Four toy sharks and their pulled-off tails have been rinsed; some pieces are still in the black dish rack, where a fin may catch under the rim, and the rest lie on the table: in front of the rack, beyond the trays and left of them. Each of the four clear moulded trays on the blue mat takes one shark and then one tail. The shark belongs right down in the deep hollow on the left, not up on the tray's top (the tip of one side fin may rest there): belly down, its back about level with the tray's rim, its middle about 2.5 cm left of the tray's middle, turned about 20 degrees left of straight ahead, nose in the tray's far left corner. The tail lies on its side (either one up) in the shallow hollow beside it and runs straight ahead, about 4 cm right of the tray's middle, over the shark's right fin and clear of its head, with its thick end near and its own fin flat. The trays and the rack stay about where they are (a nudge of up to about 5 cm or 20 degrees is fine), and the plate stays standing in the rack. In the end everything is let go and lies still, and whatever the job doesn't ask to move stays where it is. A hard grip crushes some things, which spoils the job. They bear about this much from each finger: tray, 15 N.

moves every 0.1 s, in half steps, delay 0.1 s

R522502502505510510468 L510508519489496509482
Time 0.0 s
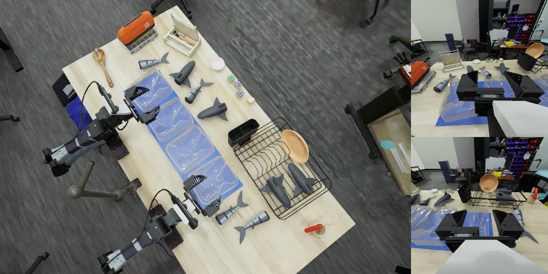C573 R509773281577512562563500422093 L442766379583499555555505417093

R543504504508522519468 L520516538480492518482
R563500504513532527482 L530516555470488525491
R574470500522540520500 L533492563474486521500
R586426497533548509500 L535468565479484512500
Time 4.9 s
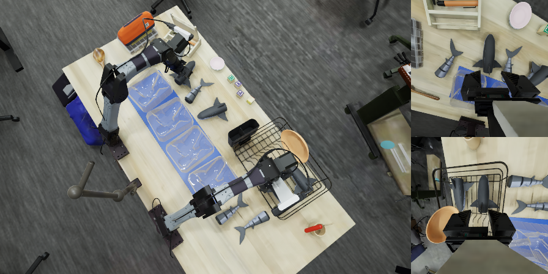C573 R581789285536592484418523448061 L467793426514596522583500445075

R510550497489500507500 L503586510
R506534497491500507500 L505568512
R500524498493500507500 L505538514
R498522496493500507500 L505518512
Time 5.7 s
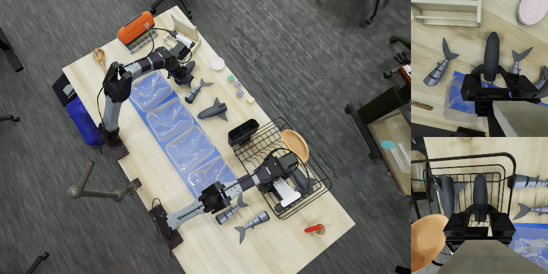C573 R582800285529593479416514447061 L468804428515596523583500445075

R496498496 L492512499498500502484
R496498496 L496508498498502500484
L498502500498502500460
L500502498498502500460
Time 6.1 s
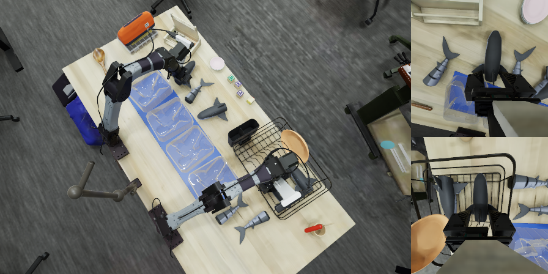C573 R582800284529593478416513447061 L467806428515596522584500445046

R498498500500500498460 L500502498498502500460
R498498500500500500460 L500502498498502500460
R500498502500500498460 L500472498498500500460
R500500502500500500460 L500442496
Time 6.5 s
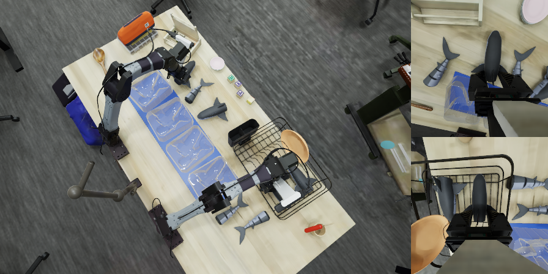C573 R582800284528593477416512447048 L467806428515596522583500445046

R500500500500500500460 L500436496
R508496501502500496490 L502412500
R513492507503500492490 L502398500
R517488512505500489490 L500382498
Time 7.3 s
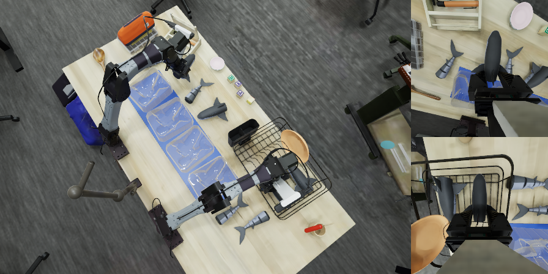C573 R581800283529593477416513447048 L466790427513597519583500445046

R532444517509500475490 L424406468501496492490
R532430517511500473490 L420414462505498487490
R534416519513500469490 L415432457503498488490
R534418519511500471490 L447448469503500490490
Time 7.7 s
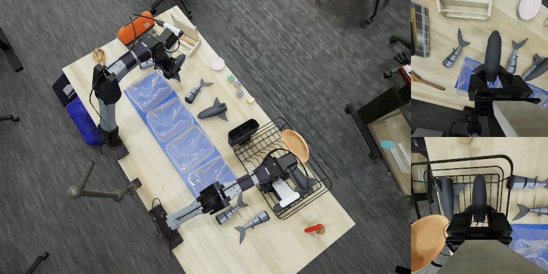C573 R582800284532592478416516448048 L452782422513598516585498448046

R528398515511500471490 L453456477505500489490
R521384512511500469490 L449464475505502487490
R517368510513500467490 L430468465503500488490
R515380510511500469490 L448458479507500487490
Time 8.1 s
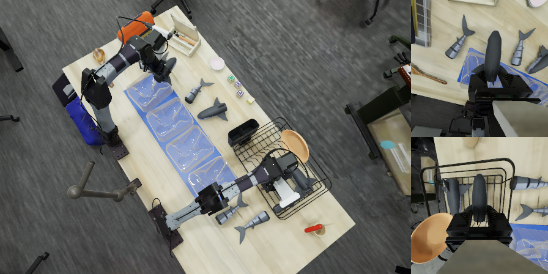C573 R584794284537591481418523448048 L441783417513598512586495449046

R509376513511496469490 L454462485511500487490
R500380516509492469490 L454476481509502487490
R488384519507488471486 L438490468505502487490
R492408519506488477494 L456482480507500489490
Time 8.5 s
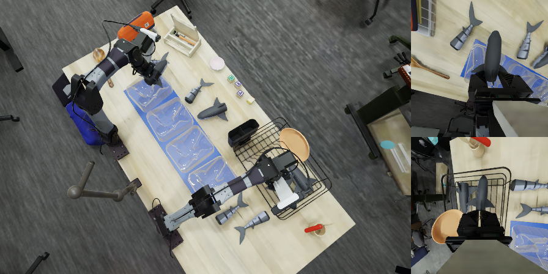C573 R583780285547587484421533448000 L430783413515598511587492451046

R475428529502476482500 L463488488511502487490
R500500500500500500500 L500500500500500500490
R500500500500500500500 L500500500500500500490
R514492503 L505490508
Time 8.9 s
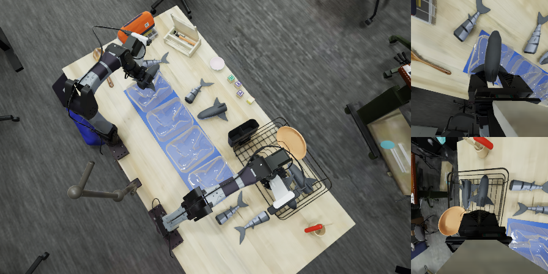C573 R580776286550585486424535445000 L425786411515599509587491452046

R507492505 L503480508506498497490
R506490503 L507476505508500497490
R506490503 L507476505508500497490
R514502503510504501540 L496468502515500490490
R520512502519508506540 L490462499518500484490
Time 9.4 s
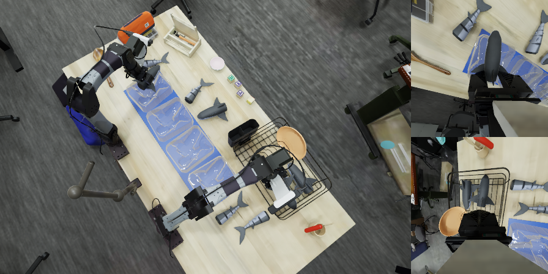C573 R580776286550585486424535445013 L425787411514599508588491452046

R522518502523508508540 L483458496522502482490
R517520504521506508532 L490460499518502484490
R509522507519504510524 L504470504515504488490
R508518515519502510509 L513482505511504491490
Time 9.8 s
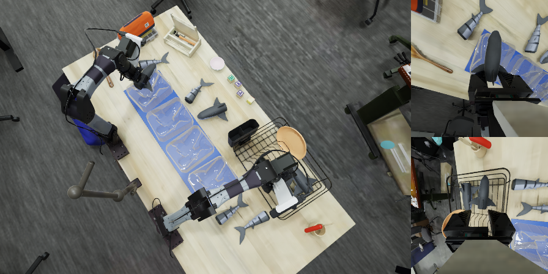C573 R583779284547587489420537452069 L421783410519597515588491453046

R510518517521502508500 L510486503507504491490
R511520511521504510500 L510486503507504493490
R511520509521504510500 L510482503507502493490
R511518511519502508500 L508484503507502493490
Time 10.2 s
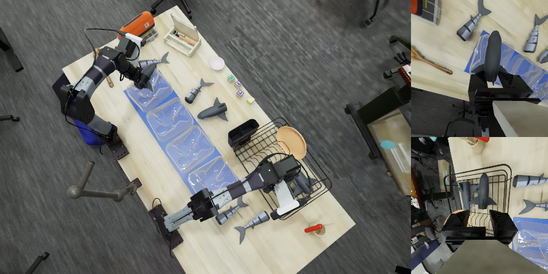C573 R585781284544589494418538457069 L422783410520597516587490451046

R505514514515500507500 L506488503506502495490
R502506516511500505500 L504494502
R502502516508498503500
R501502514508498503500
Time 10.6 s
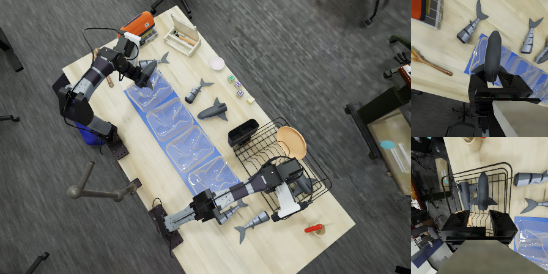C573 R586782284543590496417538460069 L422781410522596518586489451046

R499502514508498503500
R501502510506498501500
R503502506
hold
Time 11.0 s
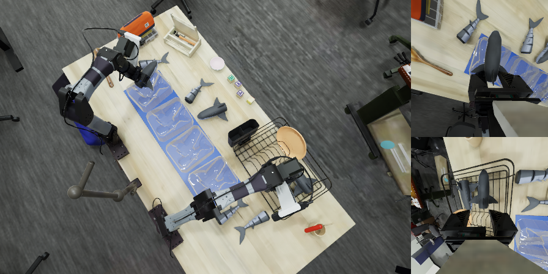C573 R585782286542591499416538460069 L422781410522596518586489451046

hold
hold
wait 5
R505528493496500504500 L500514500498498500490
R511556487493500509500 L498524500
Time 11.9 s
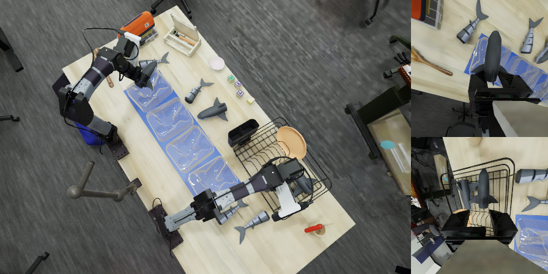C573 R585783286541591499416538460069 L422781410522596519586489450046

R509556487493500509500 L498524500
R513562489493498507500 L498528500498496502490
R515556492494498503500 L500530504498494500490
R517550494 L499540506
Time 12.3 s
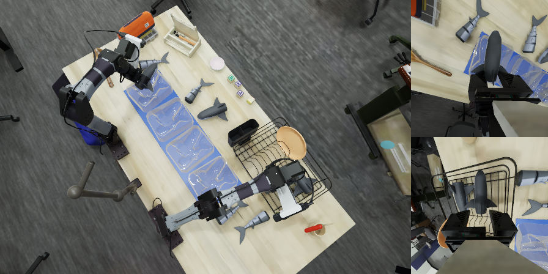C573 R588792285538593497415534460069 L422785410522596518586489451046

R515558492 L499546506
R507548491 L499548506
R501532492 L501548508
R497516494 L499546508502494500490
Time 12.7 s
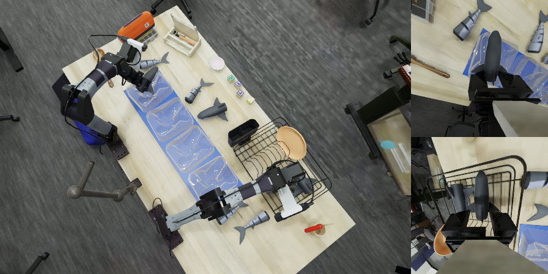C573 R590798284538593497415533460069 L422793409521596516586489451046

R495510494 L497546508502494500490
R493510495 L497546508502492500490
R493510493 L495546507502490500490
R493506495496498502490 L497532508502492500490
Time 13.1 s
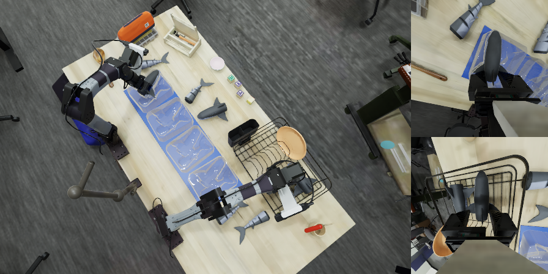C573 R590799284538593497415533459069 L421800409521596516587489452046

R495502494498500502491 L497516510502492500490
R498500496498500500460 L497504512504494500490
R498500496498500500460 L497502510504494500490
R500498496498500500460 L495502507502494502514
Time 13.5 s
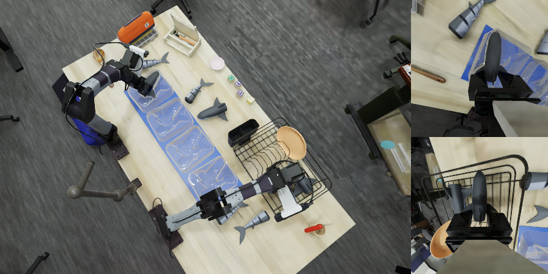C573 R590800284537593497415532458048 L422802409522596517587489452046

R498498496500500500460 L494502505500494502510
R490488503500500500460 L494500503500494502509
R481478512 L494502499
R473458511 L489466495
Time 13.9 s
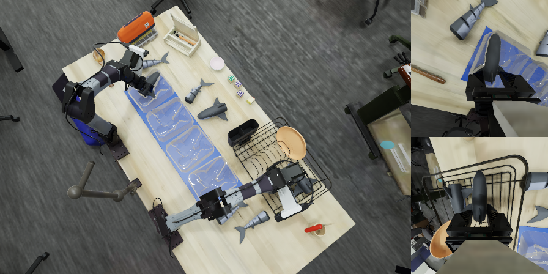C573 R590800284537593497415533458048 L422802410522596518588489454056

R469436507 L485430493
R470402505502502496490 L482392502498506500500
R475368507505502489490 L479368510502512500500
R477346514506498483490 L478410520500524500515
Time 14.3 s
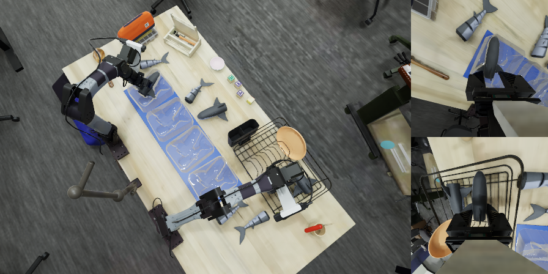C573 R586798283533594494414528458048 L420789414522595522589490455056

R490358519508498479490 L484460498494524503515
R489354527507494475490 L488504501490534503509
R487366530507492475490 L495518509488538501500
R471390547502480482490 L496516539494544499500
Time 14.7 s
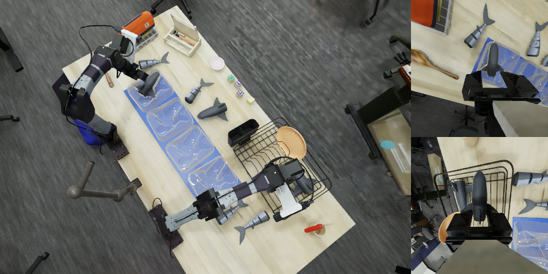C573 R584785285538592496416533457048 L417785418523596519584491446071

R457406567500470484490 L498510555500550496500
R457420569499468486490 L503506548502548496500
R447434574497464488490 L505508548501550494500
R447442572495462488490 L505508548501552494500
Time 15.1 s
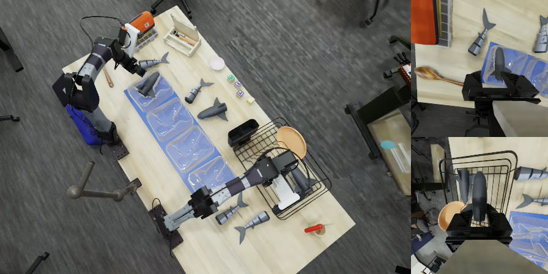C573 R578779294539592500424532444048 L415787429525595516573492432071

R454448559495468488490 L507506544501548494500
R454444563497466488490 L505510546499550494500
R450440565497464486490 L505512546499552494500
R456440557499468486490 L506510540499548492500
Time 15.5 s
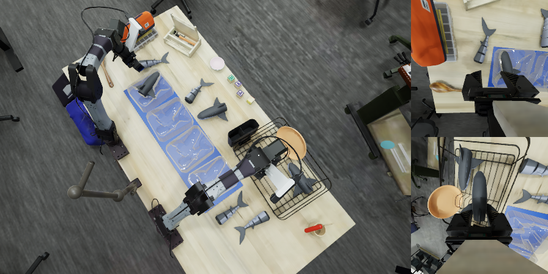C573 R569781303537593501434527430048 L414789440529595513558494419071

R448440558499464486490 L504514536497548492500
R446440560499462486490 L504512534495550492500
R455442551499468486490 L507508529495544492500
R450442557499464486490 L509508505493532493500
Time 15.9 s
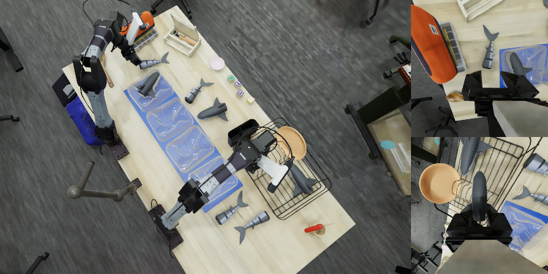C573 R559780311536593503448522417048 L412791451531594511541497409071

R443444556499462486490 L510506479489522493500
R448446546499468488490 L513500472491514493500
R443444548501466488490 L514498478493510493500
R441444548501462486490 L514500482493508493500
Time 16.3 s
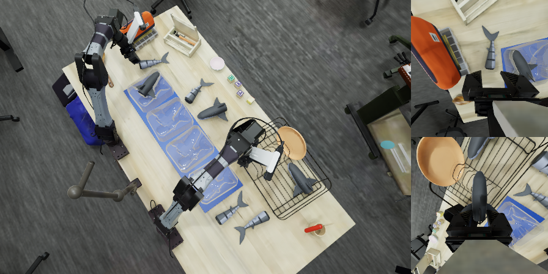C573 R550780318535594505464518409048 L412792451531595508535496407071

R448448538501468488490 L514500482493508493500
R442446542501464488490 L512500485493506493500
R438446547501462486490 L509500489493504495500
R447450536501468488490 L506500495
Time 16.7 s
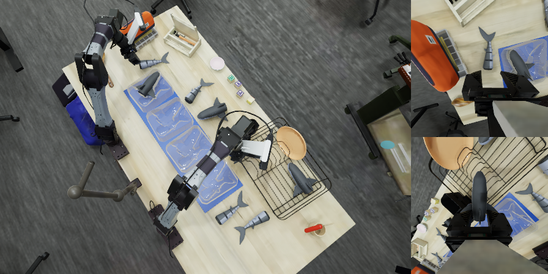C573 R541779323534594506481513403048 L413791449534594504532492406071

R438450539501464488490
R421454548503458494490
R423462548506462497490
R409466554506456501490
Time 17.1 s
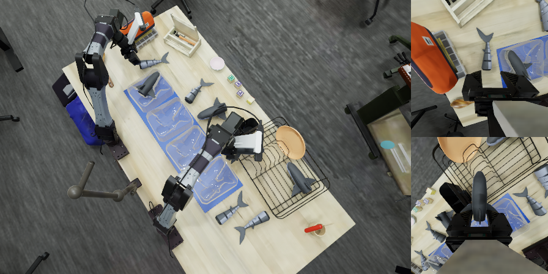C573 R534776325538592504496507400048 L413791448535594503532491406071

R399472553502452502490
R416478543504460504490
R410480544502458504490
R411476535500456502490
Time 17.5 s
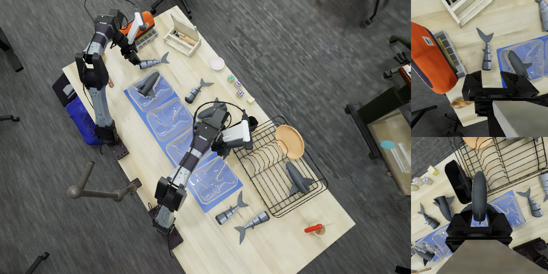C573 R522777329536593507516501401048 L413791449535594503532491406071

R431468529506466499490
R415464533506458499490
R405466534506454499490
R423468532508462501490
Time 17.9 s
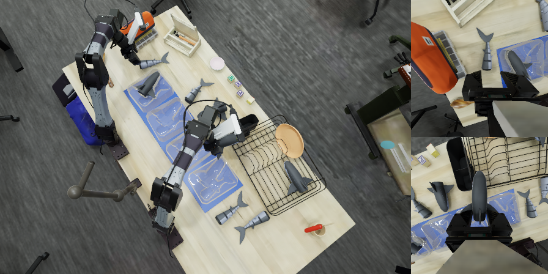C573 R513777330535593506531495405048 L413791449535594503532491406071

R415474533508458501490
R409482532506452501490
R424484526506462503490
R422488522506460501490
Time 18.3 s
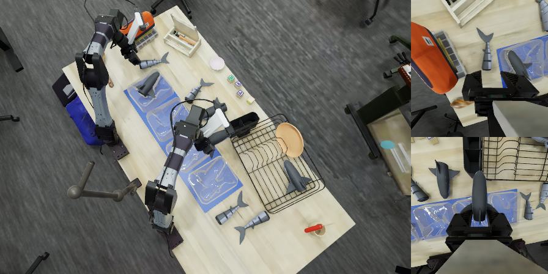C573 R500779331533594509551490414048 L413791449535594503532491406071

R425488518506460499490
R443484512508468497490
R439484514508468497490
R446484518510468497490
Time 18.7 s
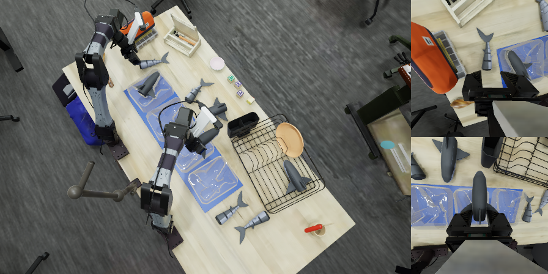C573 R491783331531595509565487425048 L413791449535594503532491406071

R445488514510470497490
R457482514512476499490
R464478518512480499490
R470476519514484499490
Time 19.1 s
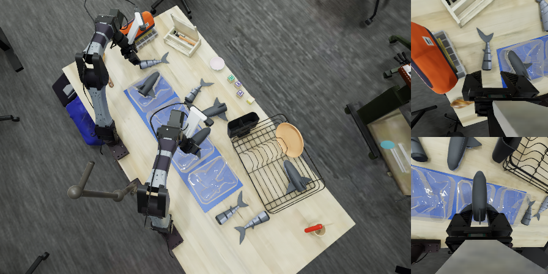C573 R485786330530595510574484434048 L413791449535594503532491406071

R468476517514484499490
R467478515512484499490
R471474515512486499490
R476474517514488499490
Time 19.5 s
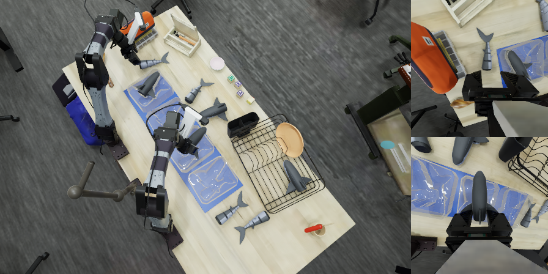C573 R481787330529595511578483440048 L413791449535594503532491406071

R475474515514490499490
R475474515514490499490
R482470516514492501490
R488468517514494501490
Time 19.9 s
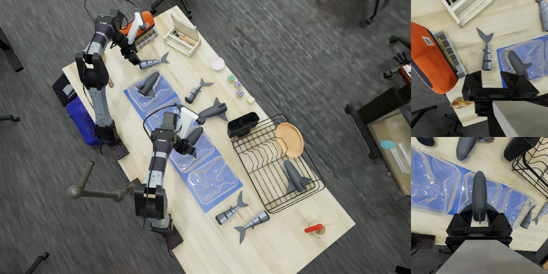C573 R478789329529595512581482444048 L413791449535594503532491406071

R492466517514496501490
R492466517514498501490
R492468517514498501490
R492466517514498501490
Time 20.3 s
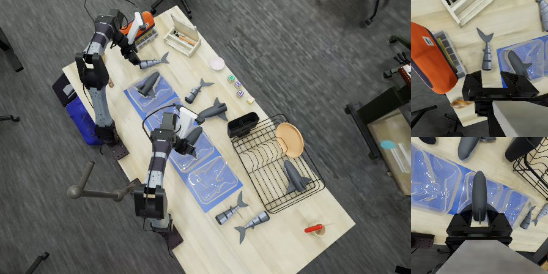C573 R478788329529595512581482445048 L413791449535594503532491406071

R491470515514498501490
R491476513510500501490
R495488511506500501490
R497498508
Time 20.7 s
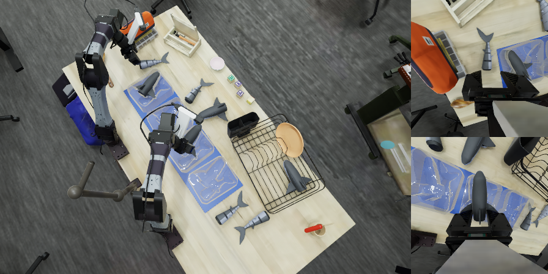C573 R477785330529594517582485445048 L413791449535594503532491406071

R499500508
R499498506
R499500506
R498504504
R500504502
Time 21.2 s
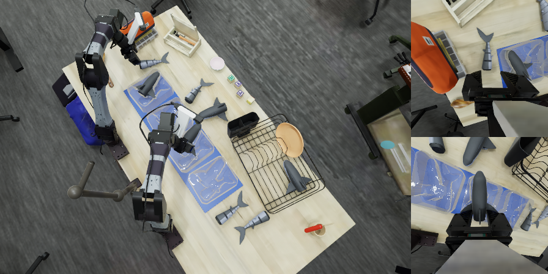C573 R477784331529594519582486445048 L413791449535594503532491406071

R500506500
R500506500
R500506500
R500506498
R500506500
R504518502 L500530500
R508528503500496500490 L498556502502502500500
R510540503 L498584500
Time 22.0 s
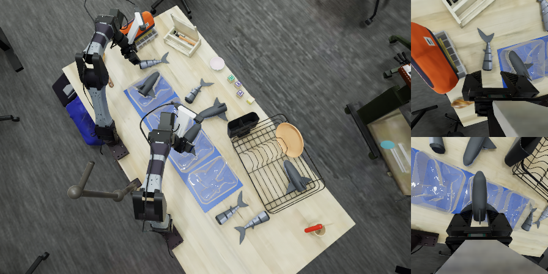C573 R477785332529594519582487444048 L413794449535594504532492406071

R510552499 L498592500
R507560493 L501580506
R507562493 L501568508
R503564494 L501542506
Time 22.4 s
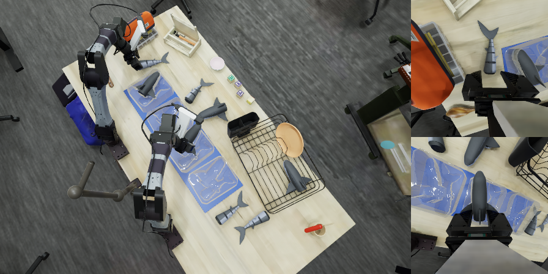C573 R477791333528594520583487445048 L413806449535594503532491406071

R501564494498496500490 L502524504
R503570488496496498490 L502512500
R503582474490494497490 L501510494
R504578459482494498490 L501512490
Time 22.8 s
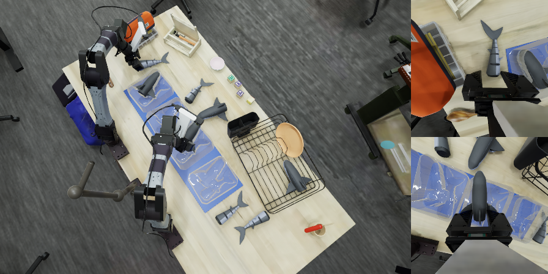C573 R477796337527592527583492445048 L413808451535594505532493406071

R504560461482496498490 L501510488
R506520483494496497490 L499510488496502500484
R507510489 L501506490496502500484
R507510489498498498514 L499504494498502500460
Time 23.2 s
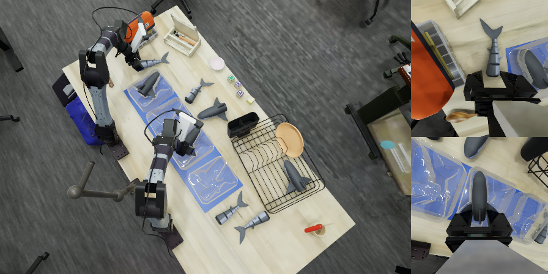C573 R476802333527594521584488447048 L413809450535594504532492405056

R507510487496498498510 L501502494498502500460
R507510485496500498509 L501504494498502500460
R505508485 L500504496498500500460
R498472484 L499472494498500500460
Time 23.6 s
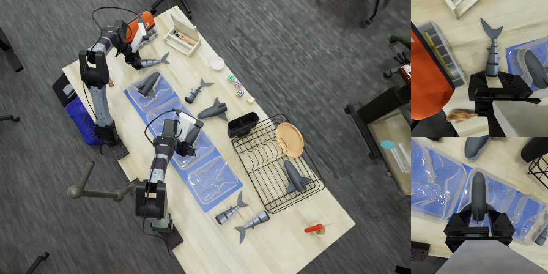C573 R477803333527594521584488448058 L413809450535594504531493405046

R493434487 L501440494
R486390485 L504400483500498498490
R483350490 L510366479504494498490
R503368468504504500514 L513356469508492495490
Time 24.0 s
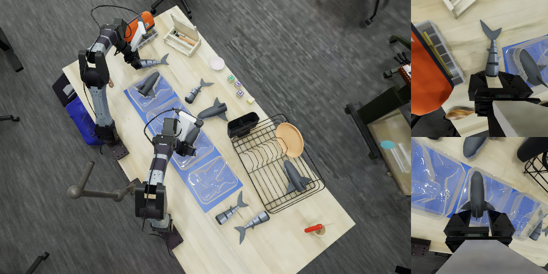C573 R477793333527594521584487448058 L413804448534594501531489406046

R518406438500508500514 L516350464509490493490
R531450412494510501508 L517358466511488493490
R545480407492512501500 L524376461509486491490
R549496408494510501500 L529392451509484489490
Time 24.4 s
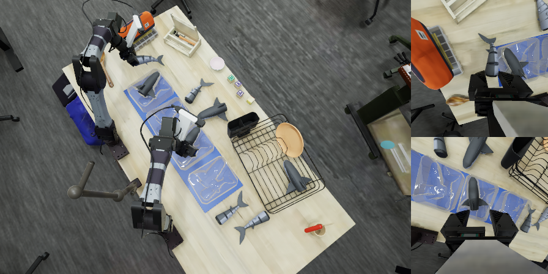C573 R481780326529593523581489443071 L413787442535594504535491407046

R549500412498508500500 L534400442509484487490
R530494443 L529422453507486487490
R529490453504502500500 L533440448507484485490
R531492455506502501500 L536458440509480485490
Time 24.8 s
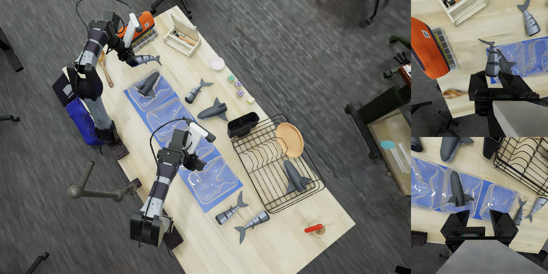C573 R490780313532593520578486438071 L415778435536593508541492409046

R540496440506504501500 L541466425508478483490
R531492455506504501500 L540456458514482484490
R528490461508502501500 L539450470520480482490
R532492460510500501500 L541458468520478480490
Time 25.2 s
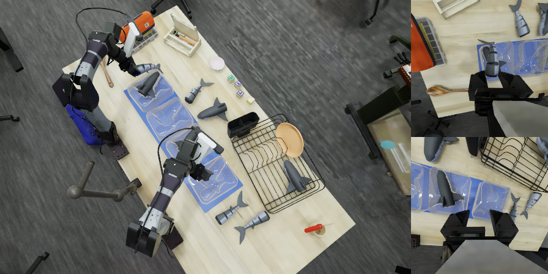C573 R497780304534592519574486434071 L418778422538592511548490413046

R541498446508502503500 L542468443518476480490
R530494461508502501500 L538460464518482482490
R529490467510498501500 L539460470520480482490
R531492465510498501500 L537468470520478482490
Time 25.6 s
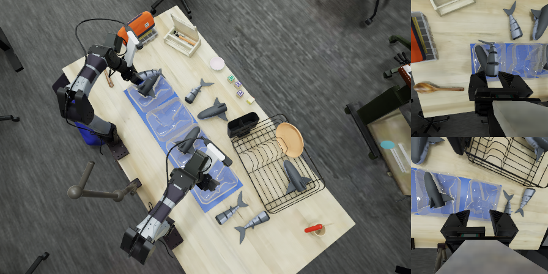C573 R504780295535592519571488430071 L422777412541590516554491416046

R541494450510502501500 L539480450516476480490
R529492465508500501500 L531472469516480484490
R527492471510496501500 L527470485518478484490
R533494466510496501500 L525478489519478486490
